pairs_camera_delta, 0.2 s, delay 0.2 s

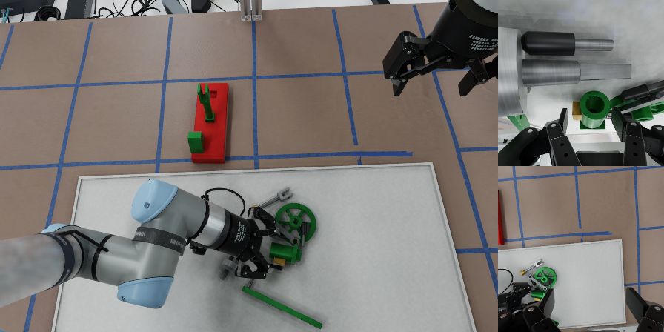R 254 -106 508, 6 38 92, 100 2 -7, 88. L 63 182 747, 73 41 55, 21 -90 39, 59. Camera 792, -4 -41 -91

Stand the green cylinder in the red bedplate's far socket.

L: position x=+0 y=+0 z=+0 rotation rx=-0.1 ry=-0.1 rz=+0.0 grip=-40
